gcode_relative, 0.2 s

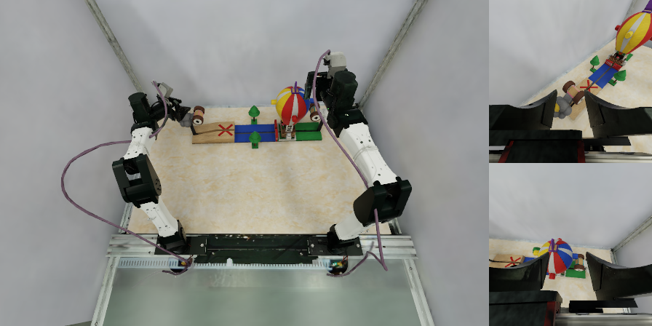R 507 -228 382, 98 10 -15, 10 -100 1, 78. L 531 303 261, 73 -67 -14, -68 -74 -4, 58. Camera -156 12 972, 49 4 -87, 1 -100 -4

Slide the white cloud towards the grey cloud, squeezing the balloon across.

T1 G91 G1 X5.0 Y-16.1 Z-8.9 A0.0 B0.5 C4.1 S67.6
T2 G91 G1 X10.7 Y19.2 Z-0.3 A1.8 B2.5 C0.1 S57.4
